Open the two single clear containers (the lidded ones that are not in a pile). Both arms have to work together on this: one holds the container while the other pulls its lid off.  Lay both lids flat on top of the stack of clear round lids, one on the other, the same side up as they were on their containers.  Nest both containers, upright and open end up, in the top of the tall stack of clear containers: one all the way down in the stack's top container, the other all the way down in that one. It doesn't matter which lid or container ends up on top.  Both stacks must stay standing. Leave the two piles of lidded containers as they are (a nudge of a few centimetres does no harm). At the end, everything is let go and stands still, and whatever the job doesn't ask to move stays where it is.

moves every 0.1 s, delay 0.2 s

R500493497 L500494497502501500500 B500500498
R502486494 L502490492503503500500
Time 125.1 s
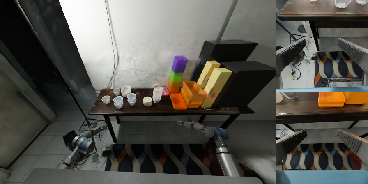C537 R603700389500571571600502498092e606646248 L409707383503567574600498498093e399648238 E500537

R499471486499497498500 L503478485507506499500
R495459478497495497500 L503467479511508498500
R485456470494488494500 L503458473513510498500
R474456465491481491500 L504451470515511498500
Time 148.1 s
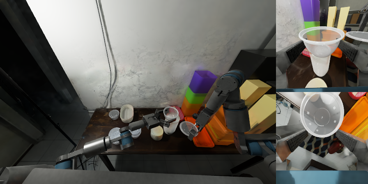C537 R582639324500600500584500555085e617611297 L565637367589514543543503410085e414630288 E500537

L508500506
L502500502
hold
hold
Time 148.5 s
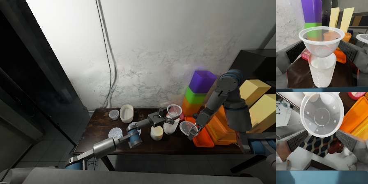C537 R582639324500600500583500555085e619610297 L570637370589511544545500410085e424630286 E500537

hold
hold
hold
R500500500500500500506 L501505500500500500506
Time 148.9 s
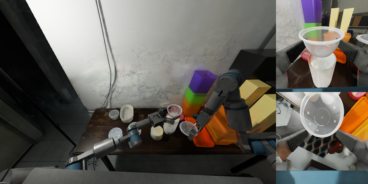C537 R582639324500600500583500555085e619609297 L570637370589511544545500410085e424630286 E500537

L501510500
L502515500
L502519500
Re510495501 L501516500
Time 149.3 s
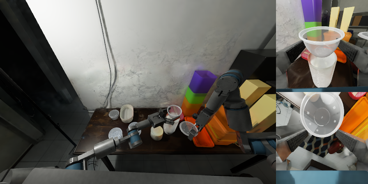C537 R582639324500600500583500555085e620609297 L570641370589511544545500410085e425630285 E500537

Re512494501 L501511500
R501500501500499500506 L501508500
R500500500500500500506 L500507500
L499504500500500500509
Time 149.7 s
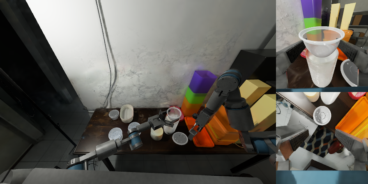C537 R582639324500600500583500555081e622608298 L571646370589511544545500410085e426631284 E500537

R500500500500500500506 L500500500
L500500500
hold
hold
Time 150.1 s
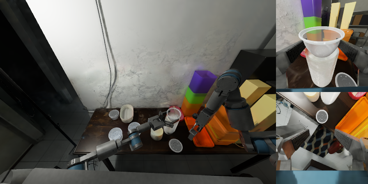C537 R582639324500600500583500555077e622608298 L571647370589511544545500410085e426631284 E500537

hold
L500501500500500500514
L500501499
L499500499500500500506
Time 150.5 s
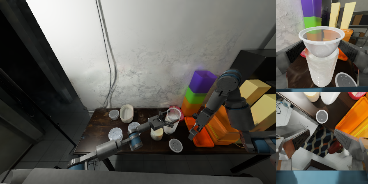C537 R582639324500600500583500555077e622608298 L571647370589511544545500410086e426631284 E500537

hold
hold
hold
hold
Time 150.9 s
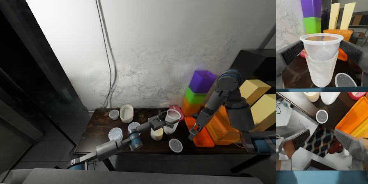C537 R582639324500600500583500555077e622608298 L571646370589510544544500410091e426631284 E500537

hold
R500500500500500500516 L495500497
R500500500500500500516 L491500495
R498507500500503500512 L488502493
R497514501500507500500 L486501493
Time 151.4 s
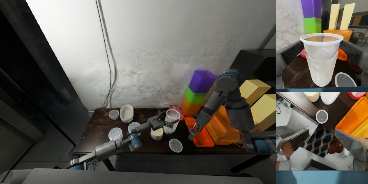C537 R582639324500600500583500555088e622608297 L569646369589510545545500411091e424632283 E500537

R493531501500514500500e505515486 L484501492
R490545501500520500500e505523479 L484500491
R489556501500524500500 L476499486
R487562502500527500500 L467497483
